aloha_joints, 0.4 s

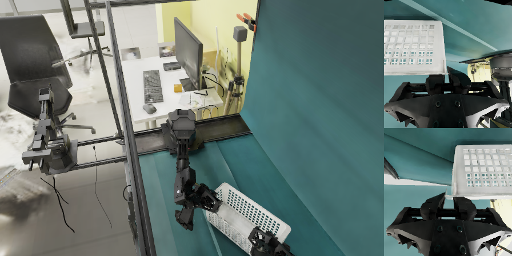R joints -5 -28 65 -67 42 -76, 152 -234 121, 66 37 -65, -48 88 1, 18. L joints -15 45 -32 39 111 48, 13 16 115, 69 38 -62, -50 87 -1, 4. Camera -261 -604 1009, 22 74 -64, 96 -28 0
[-0.261, 0.787, -0.561, 0.687, 1.942, 0.838, 0.06, -0.082, -0.485, 1.128, -1.163, 0.733, -1.335, 0.25]

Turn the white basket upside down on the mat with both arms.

[-0.221, 0.516, -0.436, 0.492, 1.825, 0.902, 0.00, -0.198, -0.536, 0.806, -0.540, 0.954, -2.012, 0.00]
